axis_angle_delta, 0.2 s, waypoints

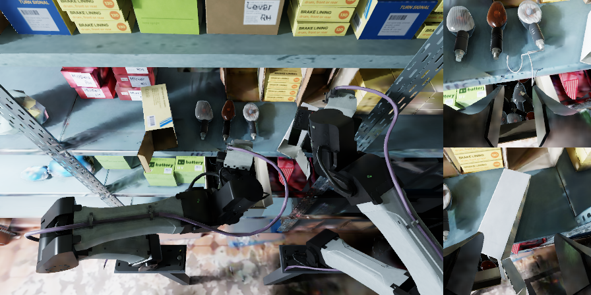R 264 -206 135, 90 -21 -39, -22 -97 0, 86. L 216 -1 68, 97 -16 -19, -17 -99 -2, 36. Camera -119 41 679, 52 -1 -85, 0 -100 1

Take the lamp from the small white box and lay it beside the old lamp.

right position: 0.0 0.0 0.0; gripper: 8.7
left position: 0.1 -0.2 2.7; rotation: -0.94 -0.30 0.15 6.6; gripper: 3.7
